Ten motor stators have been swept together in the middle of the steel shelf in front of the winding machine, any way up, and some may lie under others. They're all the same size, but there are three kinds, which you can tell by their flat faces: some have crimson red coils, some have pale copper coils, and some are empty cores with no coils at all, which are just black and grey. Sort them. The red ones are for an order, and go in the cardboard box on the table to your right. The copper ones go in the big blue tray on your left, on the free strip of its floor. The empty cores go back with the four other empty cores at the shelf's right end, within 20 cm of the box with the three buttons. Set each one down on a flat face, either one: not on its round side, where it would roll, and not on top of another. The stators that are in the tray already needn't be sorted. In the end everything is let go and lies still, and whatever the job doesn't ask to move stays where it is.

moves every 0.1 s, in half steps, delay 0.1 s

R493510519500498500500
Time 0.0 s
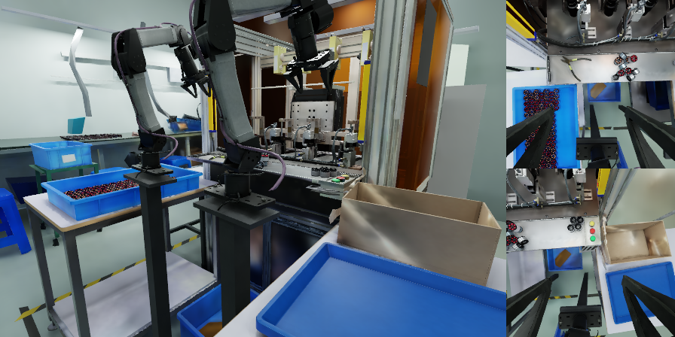C512 R542491454532588535574500433090 L443491546539587532570495428090

R487520538500494500500
R480534558500488500500
R478536568500482500500
R481538574500480500500
R483536575500478498500
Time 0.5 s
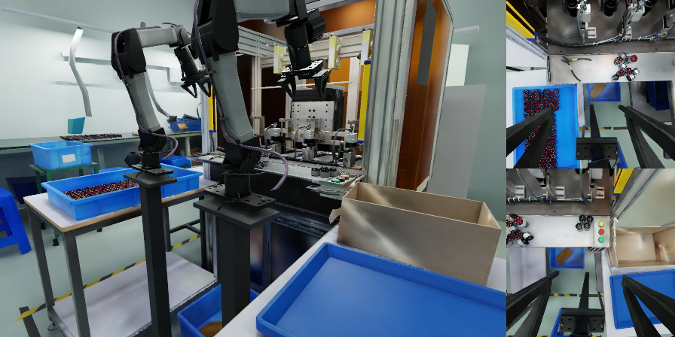C512 R537496463527589537580500440090 L443491546539587532570495428090

R483540577500476498500
R483540577500474498500
R483538577502474498500
R481538580502472500500
R479540580502470498500
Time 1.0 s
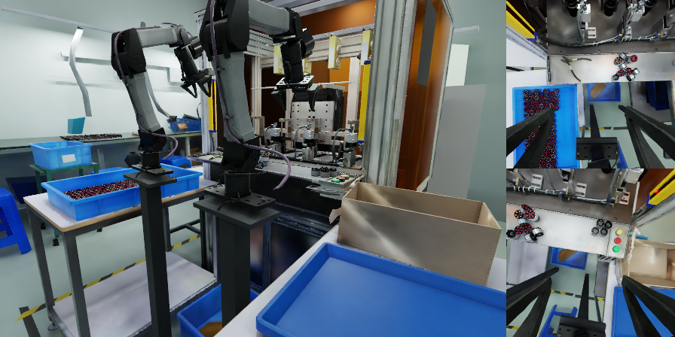C512 R533505476520590540589500454090 L443491546539587532570495428090

R477540580502468498500
R473542581502466500492
R472540583502466502492
R470540583502466502491
R468538584502466502495
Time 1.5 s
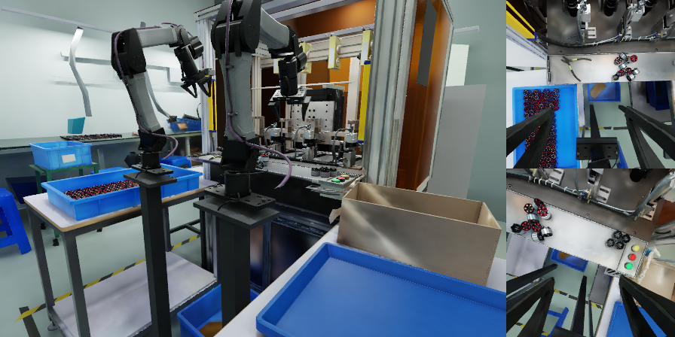C512 R529514490512590541596500472082 L443491546539587532570495428090

R468534586504466501492
R468528588504464501494
R471524591506464499492
R471522591508464499494
R468524588508464501492
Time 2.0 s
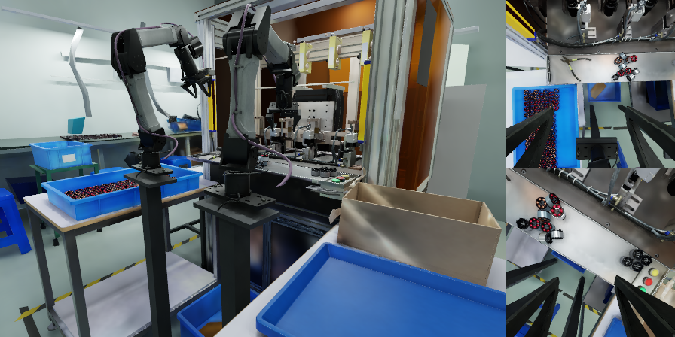C512 R524524504503592540600501491070 L443491546539587532570495428090

R466526588506464501494
R466528588504464501492
R464530588504462501495
R462532584505462503492
R461534580505462503494
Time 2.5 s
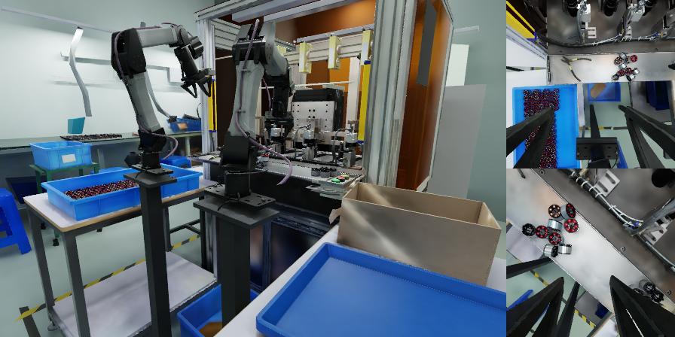C512 R520532518494591540599501511057 L443491546539587532570495428090

R463532578503464504494
R464530570503466504500
R468524555503472504500
R467522539499478504500
R470520531499484504500
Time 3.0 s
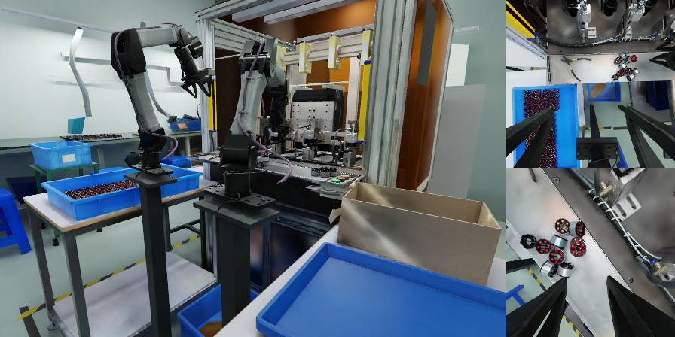C512 R516539531487591540596501528051 L443491546539587532570495428090

R472518528499486506500
R473518522497488507500
R475516520497490507500
R476516514497492505500
R475518510497492505500
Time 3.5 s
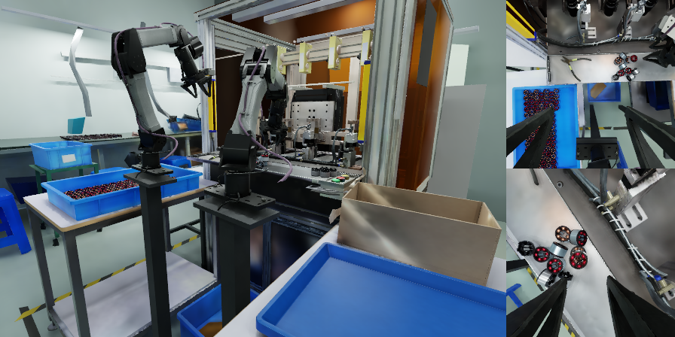C512 R515542536485591540594501533051 L443491546539587532570495428090

R475520512497492505500
R478522513499494504500
R480516513499494504500
R483510511499494504500
R483506509499494504500
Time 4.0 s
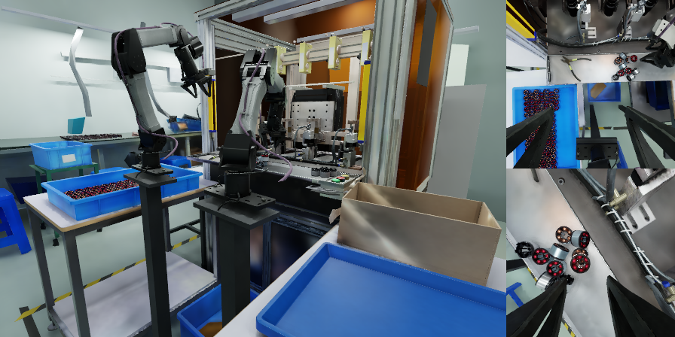C512 R513544537485591539594501534051 L443491546539587532570495428090

R485506506499496504500
R482506505499496504500
R482506505499496504500
R484504504499496504500
R488504502
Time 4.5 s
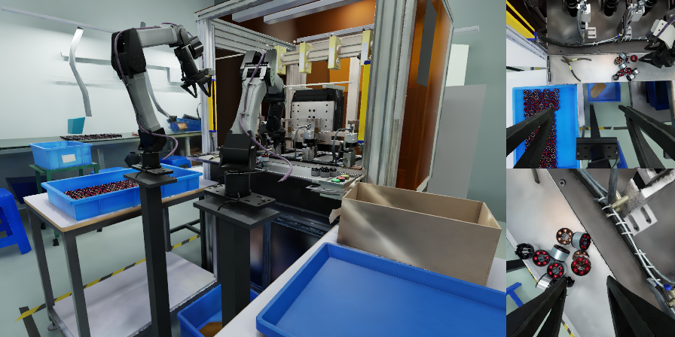C512 R513544538484591539594502535051 L443491546539587532570495428090

R494502499
hold
hold
hold
hold
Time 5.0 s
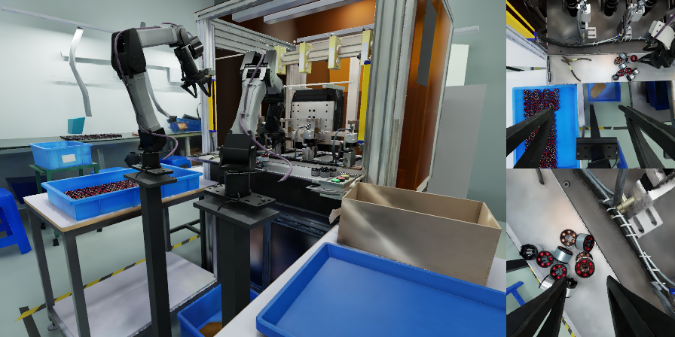C512 R511545538482591538593503536051 L443491546539587532570495428090

hold
R495518505502492500500
R489530508504488499500
R487534508504486501500
R487538508502490502500
R490540503500494500500
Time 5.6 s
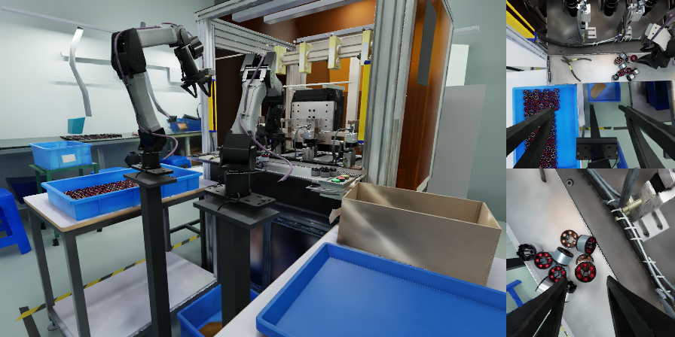C512 R510547539480590538592503540051 L443491546539587532570495428090

R492540503
R494536501
R496532501
R498530500
R498530500
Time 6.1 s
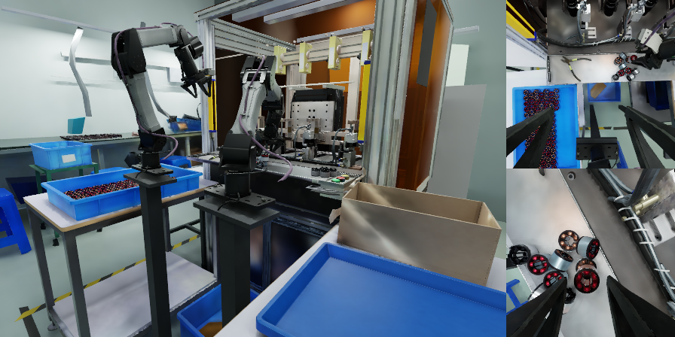C512 R509552540479590538591503542051 L443491546539587532570495428090

R498532498
R495528497
R497522496
R497518496
R499514496
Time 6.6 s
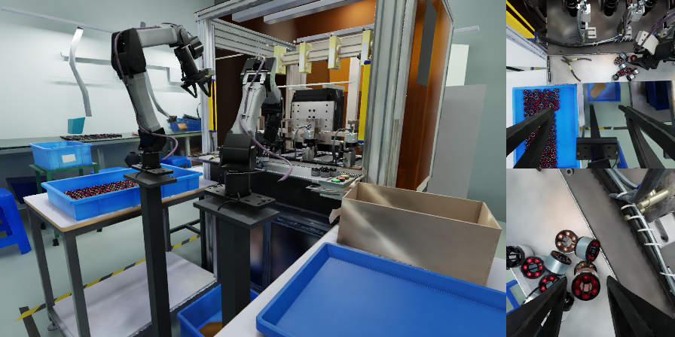C512 R509554541479590538591503542051 L443491546539587532570495428090

R499514494
R499514494
R499512494
R500506498
hold
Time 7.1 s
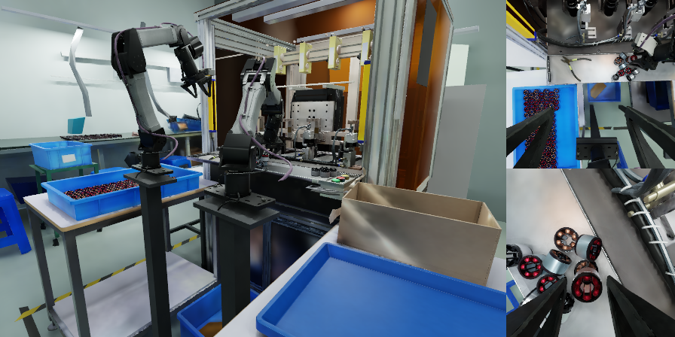C512 R509556540479590538591503542051 L443491546539587532570495428090

hold
hold
hold
hold
R500500498500500500460
R500502498500500500460
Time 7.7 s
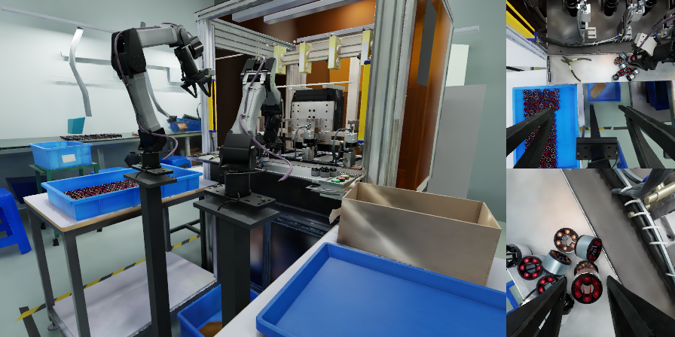C512 R509556540479590538591503542042 L443491546539587532570495428090

R500500498500500500467
R502500498500500500467
R500500498500500500467
R500484498
R500466498
R502440498
R502414498
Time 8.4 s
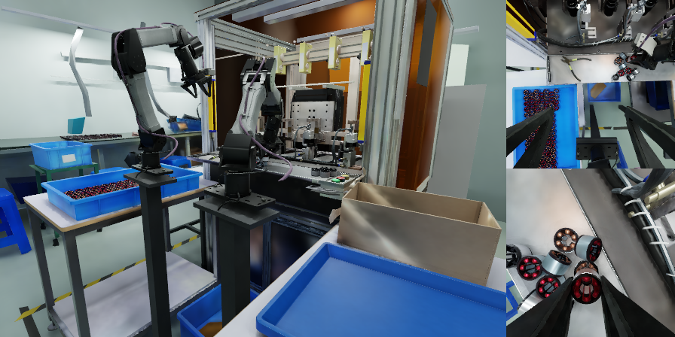C512 R509556540479590537591504542034 L443491546539587532570495428090

R518404485506500497490
R534404473511500494490
R548414453517500491490
R559416445521500491490
R567422448527500488490
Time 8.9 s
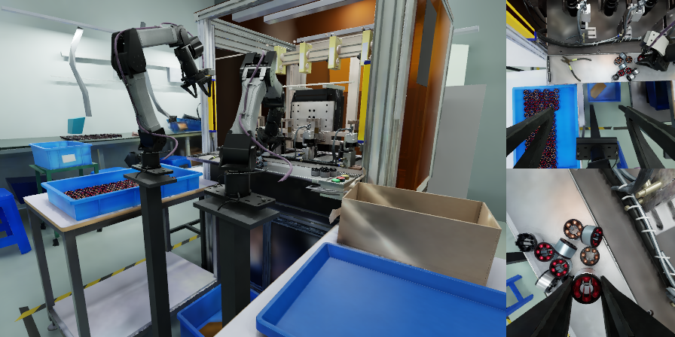C512 R511549533479591535591504542034 L443491546539587532570495428090

R565424460530498485490
R558430467530496485490
R551432476530496485490
R542436486529496488490
R537438491525496488490
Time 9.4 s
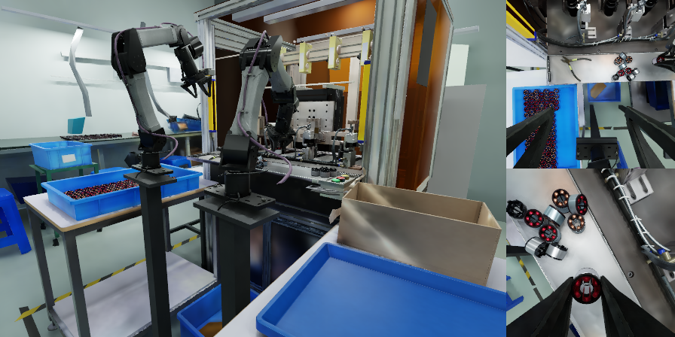C512 R522545521486590542591496540034 L443491546539587532570495428090

R532440495523496491490
R528442496521496491490
R524446497521496491490
R518446499519496493490
R518446501519496493490
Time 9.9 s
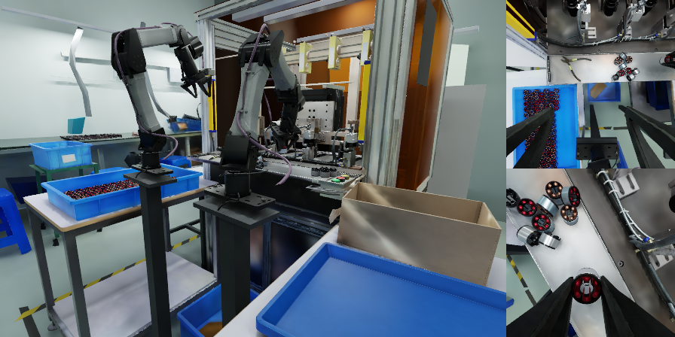C512 R527544517489588546591491541034 L443491546539587532570495428090

R518446501517498493490
R520448499517498493490
R520448497517498493490
R516448502517498493490
R511450506516498496490
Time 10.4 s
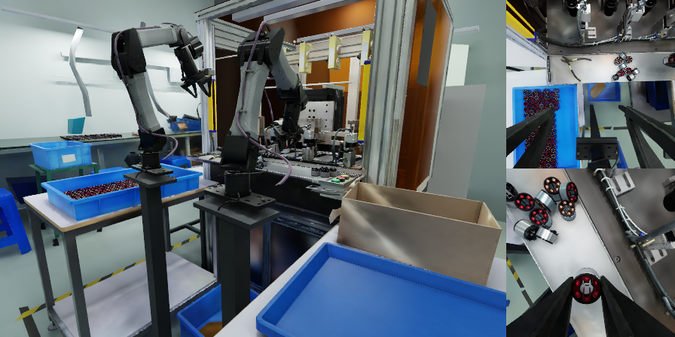C512 R529543515490588547591488541034 L443491546539587532570495428090

R508450511516498496490
R508450513516498496490
R508452511516498496490
R508452511514498496490
R508456511514498496490
R505470509510500497490
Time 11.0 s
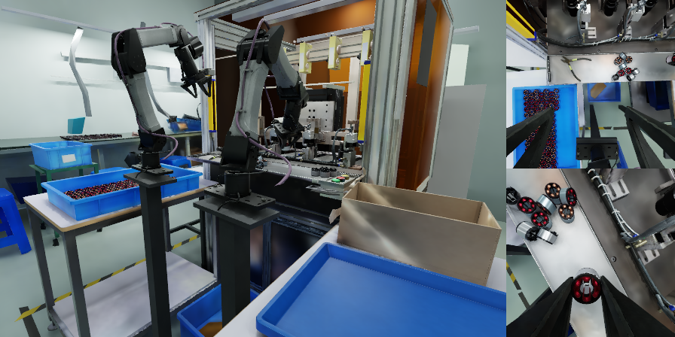C512 R529539515491585551590485541034 L443491546539587532570495428090

R505484507
R503492506
R503496504
R503496504
R503496504
R503496504
hold
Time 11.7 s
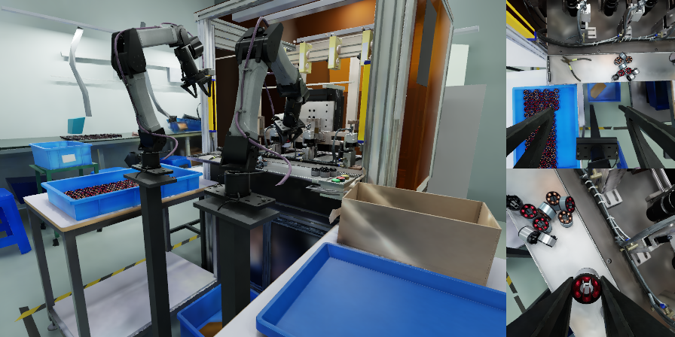C512 R530537516491584553590484541034 L443491546539587532570495428090

hold
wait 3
R515502482499500496490
R531502465501502494490
R548504444506502487490
R552506430508502483490
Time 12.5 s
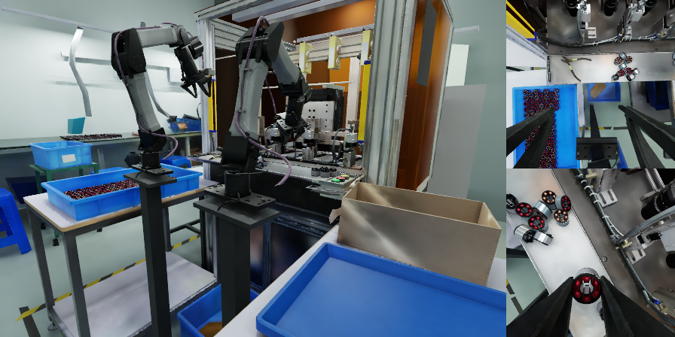C512 R534536514494584555590481539034 L443491546539587532570495428090

R550510426507500481490
R549510434507498479490
R551510438507498477490
R551512436505498477490
R551512436501498480490 L516514500498496500500
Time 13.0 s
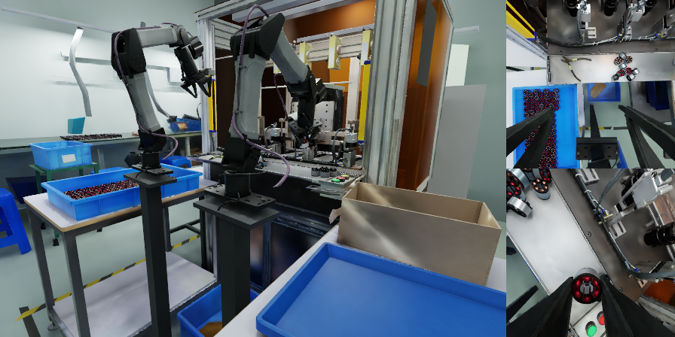C512 R546536500507581559589468534034 L443491546539587532570495428090

R549512434499498480490 L534526499498492500500
R549512434496498484490 L553542500494480501500
R545514433492498487490 L562546507494466499500
R544516431489498492490 L565546513492454497500
R540518429485498496490 L563546517493446497500
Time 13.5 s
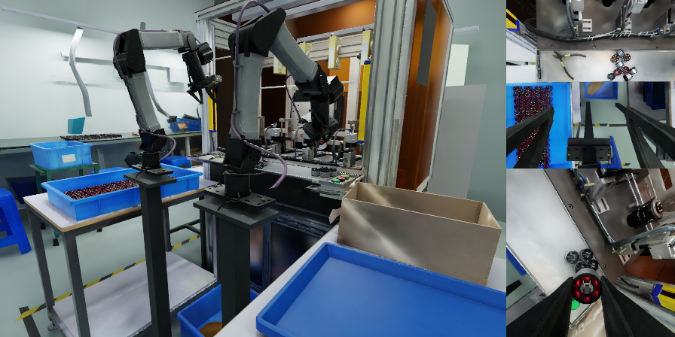C512 R560536487519579558585458530034 L451499543535589528573493432090

R538518428482498503490 L563544517493442497500
R538516432479496507490 L563544517493440497500
R541518433478496513490 L563546515492440497500
R536534430475496520490 L563544515493440497500
R527546425472496530490 L565538513495440495492
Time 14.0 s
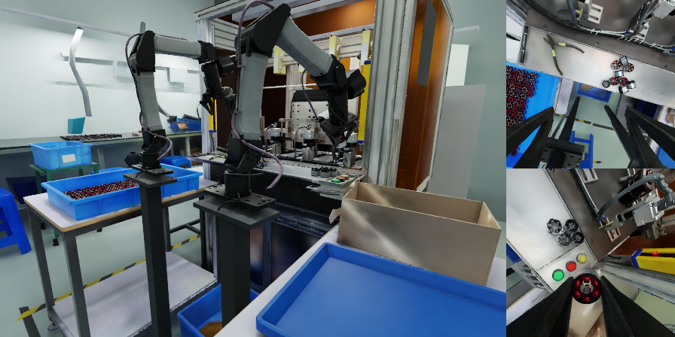C512 R573533474524583551585457531034 L464511542523593528590491457090

R521550424471496537490 L567532514497440494493
R519550424474494542490 L569530514495442495489
R515552425474494546490 L569532512495442495493
R509556424475494552490 L566536508493442497490
R503560425478494558490 L563538505494444499493
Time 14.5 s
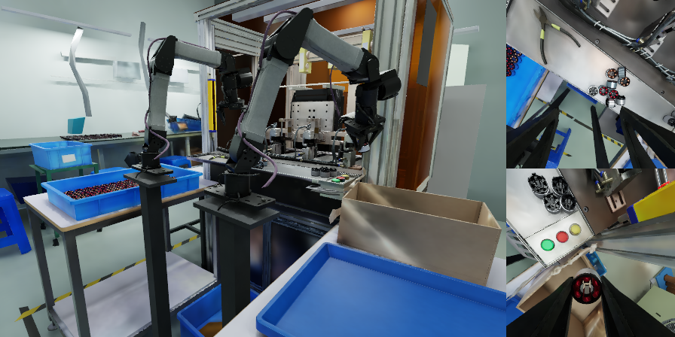C512 R587535460514591540590472534034 L479521542513596527599490488075

R497562426480494559490 L561540503492444499490
R491566426483494561490 L557544502490444501493
R486570429487494552490 L554546498488444504490
R482572434492494544490 L554546494488446504493
R479578438495494535490 L553548490486448504489
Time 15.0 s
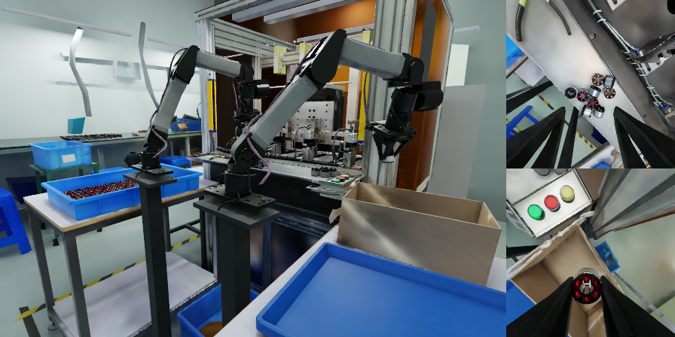C512 R598541446497594533594491534034 L494531544506597524597489520059

R488580443498494527490 L551550486482448505492
R493588451499494522490 L550552485482448505490
R498594456501494518490 L548556483481448505494
R499602464500494516490 L539554478483456507500
R500606470502494514490 L533552477485464508500
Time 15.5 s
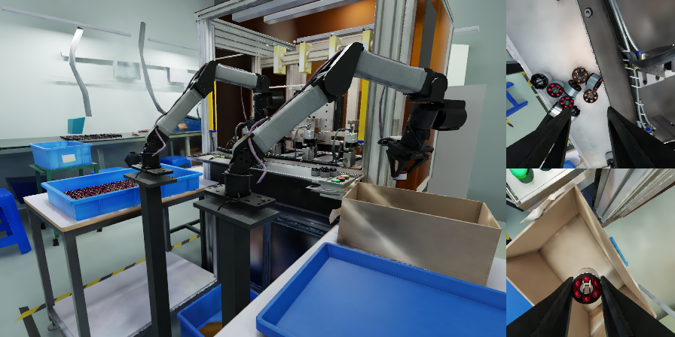C512 R602552435491594532594497535034 L509541544501598518587491548045

R497610476502496514490 L517544479487476508500
R493612481502496512490 L507538481489484508500
R488614486502496512490 L493524483491490509500
R480620491502496514490 L492512485495494507500
R471626494501498518490 L492506487495496507500
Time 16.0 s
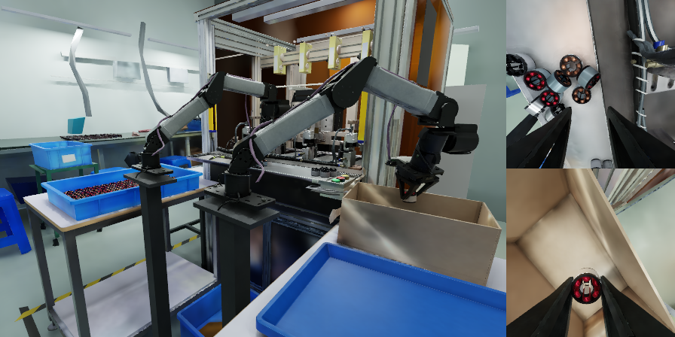C512 R608567430494594532593494535034 L514548543498599513581494559045

R463626497501498520490 L492506487495498507500
R459608498501498520490 L492506487495498507500
R457594498501498520490 L492506487495498507500
R457582498501498520490 L492508487497498507500
R455578498501498520490 L493506491
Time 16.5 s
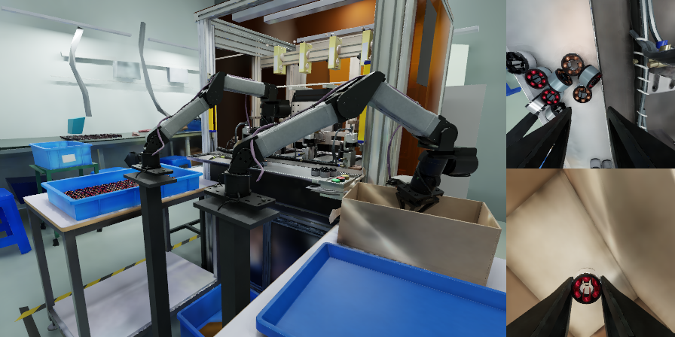C512 R610581430494594532593493536034 L514548543497599512580495560045

R451576499501498520490 L495504495
R449568497501498522490 L496502499
R449566497501498522490
R447566498501500522490
R447566498501500522490
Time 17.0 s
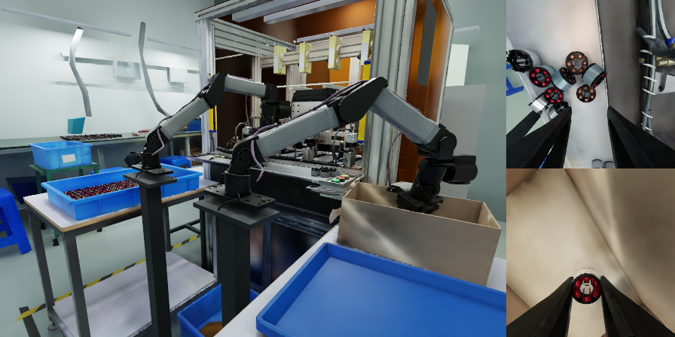C512 R610586430495595532593492536034 L513549541495599512580497560045

R447566498501500522490
R445564498500500524490
R443560498500500524490
R443554498500500524490
R445548500500500524490
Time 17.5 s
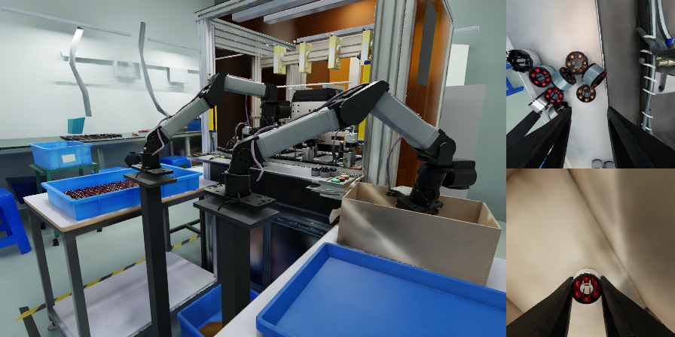C512 R611589430496595532593492536034 L513549541495599512580497560045

R445546498500500524490
R443546498500498524490
R447540500501498522490
R458526500501500518490
R476510500501500510516
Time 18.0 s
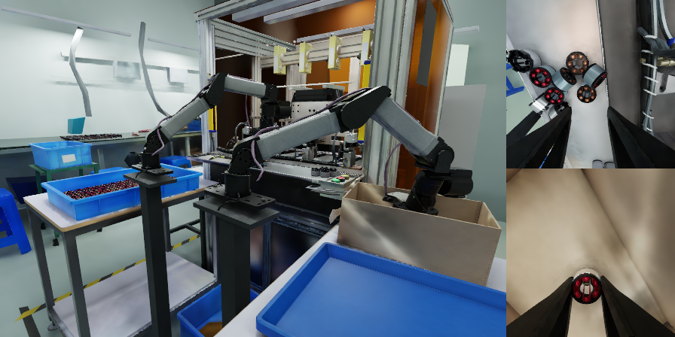C512 R605594430489594532593499536034 L513549541495599511580497560045

R492498501501500504516
R500496500500500500515
R502496500
R504496499
R504496499
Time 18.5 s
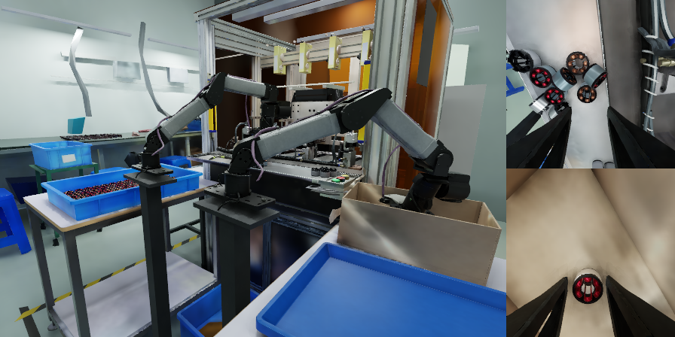C512 R603595430485594532593502536049 L513549541495599511580497560045

R504496499
R504496499
R504496499
R504496499
R504498499
R504498499
R504498499
R504498499
R504498499
R504498499
R504498499
R504498499
R504498499
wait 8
L498520498
L493536497
L495534497
L507516503503502492500
L520500509506502487500
L517500508504502487500
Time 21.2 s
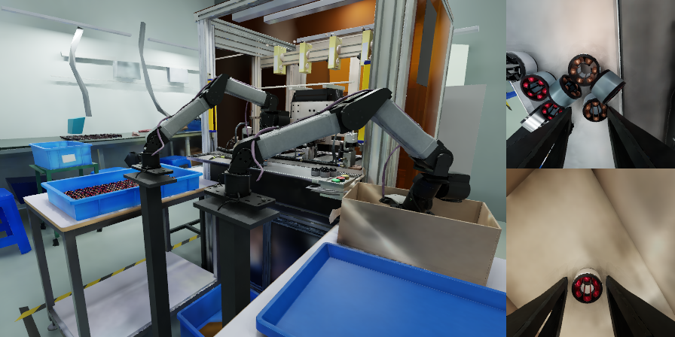C512 R603595430486594532593502536049 L510558540491599510580501560045

L513504504503502492500
L504506501
L500508498
L495510497
L502508498
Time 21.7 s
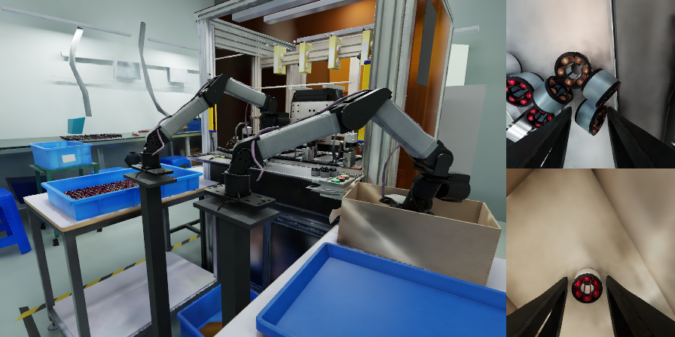C512 R603595430486594532593502536049 L512561541494599512580498560045

L504504499
L506498501
L506492501
L504492499
L504492499
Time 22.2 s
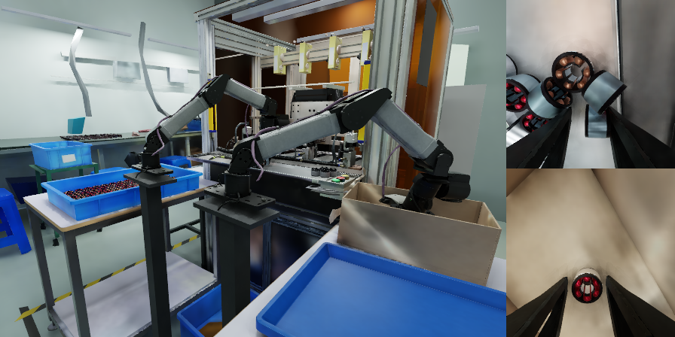C512 R603595430486594532593502536049 L511563541494599512580498560045

L504492499
L504492499
L504492499
L504492499
L504492499
L504492499
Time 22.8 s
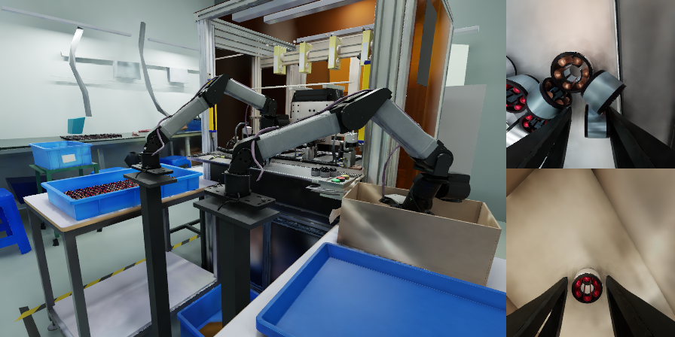C512 R603595430486594532593502536049 L511563541494599512580498559045

L504492499
L504492499
L504492499
L502492500
L502492500
L502494502
L502494502
L502494502
L502494500
L502494502
L502494502
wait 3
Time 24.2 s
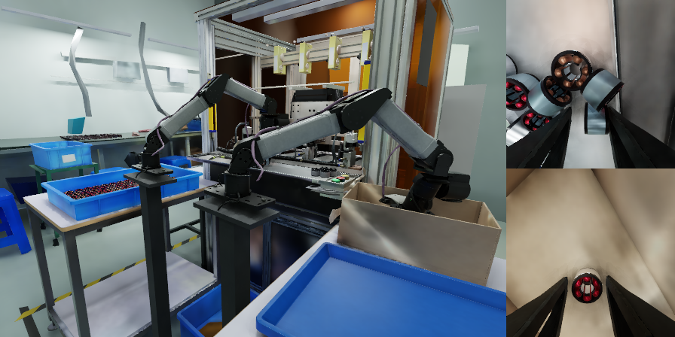C512 R603595430486594532593502536049 L512562541495599512580497559045

L500500500500500500460
L500500500500500500460
L500500500500500500478
L500500500500500500478
L500500500500500500478
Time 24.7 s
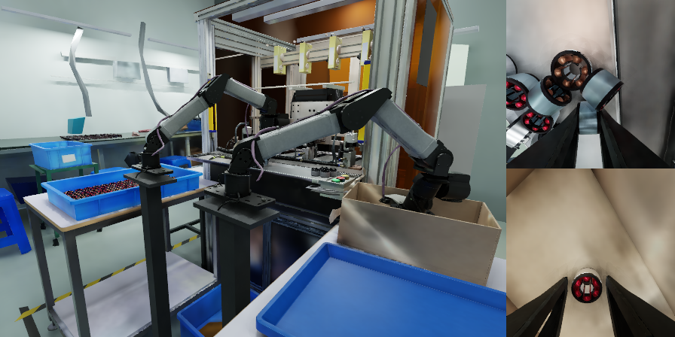C512 R603595430486594532593502536049 L512562541495599512580497559023

L507494493493500493490
L514486486484500488490
L521486479479500483490
L523486478477500481490
L518490483481500483490
L516496487484500484490
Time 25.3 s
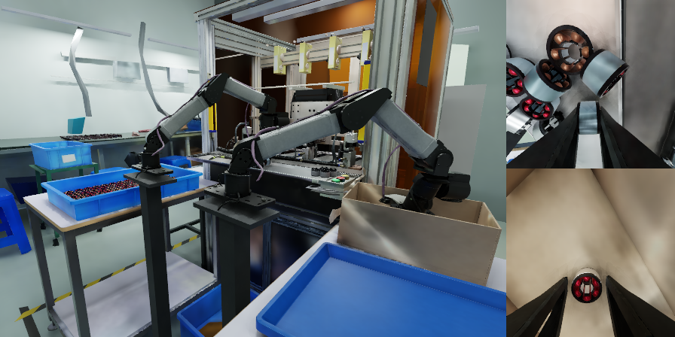C512 R603595430486594532593502536049 L515560537501600502580498559023

L515504490488500488490
L510510488489500492490
L506516489491500495490
L504518489
L501518492
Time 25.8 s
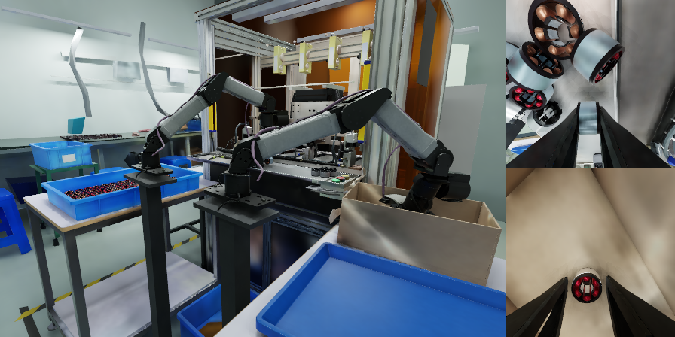C512 R603595430486594532593502536049 L518559535509600497580495560023

L497520492
L495520493
L495518495
L495516495
L495516495
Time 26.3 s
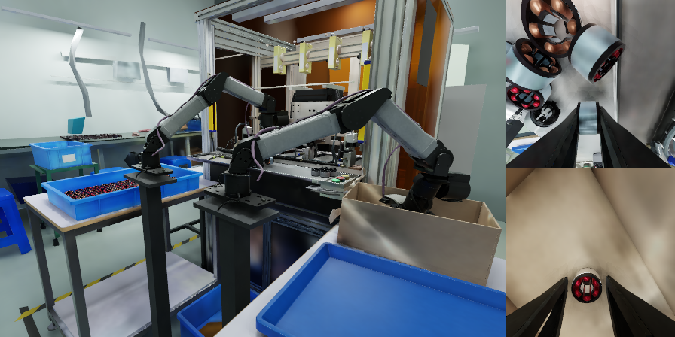C512 R603595430486594532593502536049 L518559535509600497580495560023

L495516495
L497510496498498502517
L500506498500498502517
L500506500500498502515
L498506500
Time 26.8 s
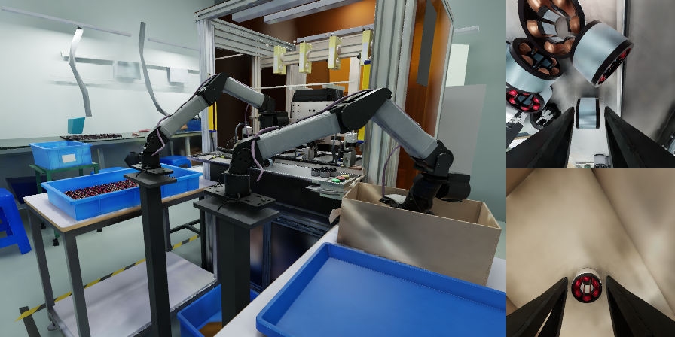C512 R603595430486594532593502536049 L518560535509600496580495560038

L498506502
L498506500
L498506500
L498506500
L498504500
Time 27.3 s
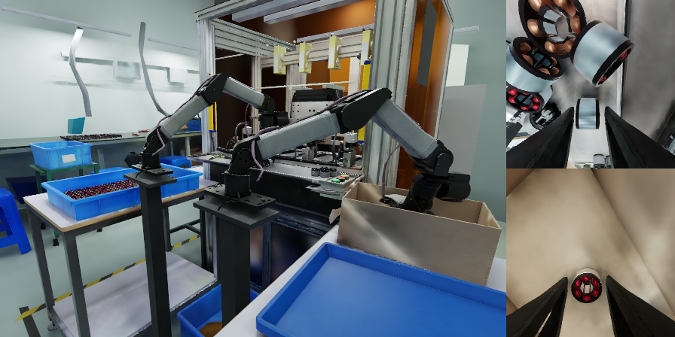C512 R603595430486594532593502536049 L518560535509600496580496560038

L498506500
L498504500
L498504500
L498504500
L500504500
L500504498
L500504498
L500504500
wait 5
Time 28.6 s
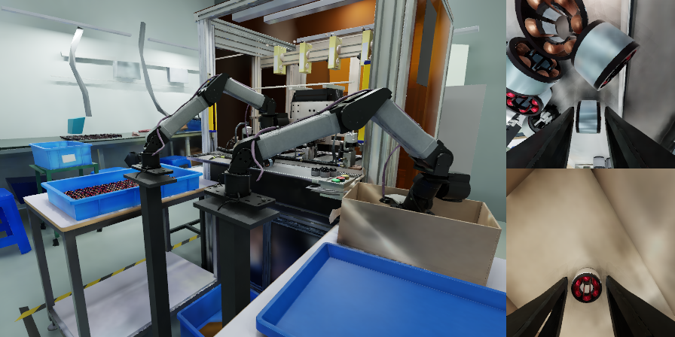C512 R603595430486594532593502536049 L518561535508600495580496561038

hold
hold
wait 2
R500480500 L498476498
R498460500 L498452498
R498426500 L490426489504506499500
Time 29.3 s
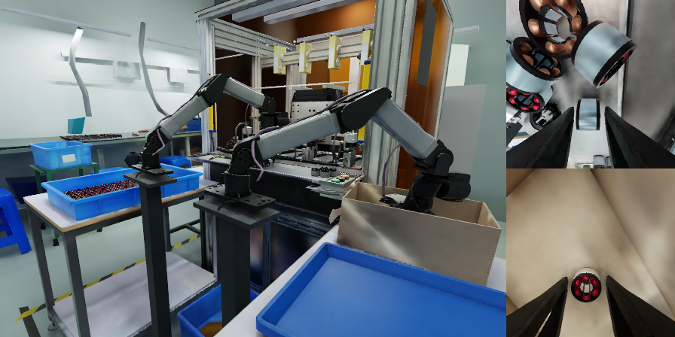C512 R604594430486594532593501536049 L518560535508600495580496561038

R496400499 L481408479506510499500
R490396499 L476420473512520500500
R486402498501500506500 L480426477520530497500
R480424499501500510500 L483442482522534497500
R476432500500500512500 L484460488524538498500
